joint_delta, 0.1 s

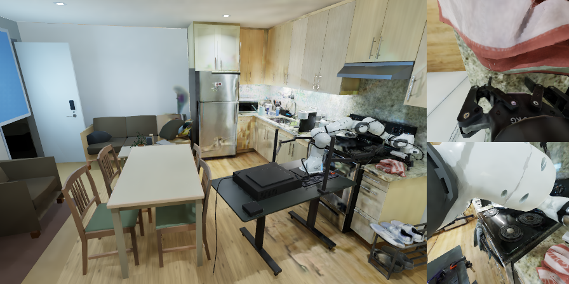R joints -27 58 -8 -64 5 128 -16, 676 -421 3, 7 -8 -99, 30 95 -5, 88. Camera -1745 -1291 899, 42 85 -32, 90 -44 0

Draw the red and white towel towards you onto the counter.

R511412493350492536497500
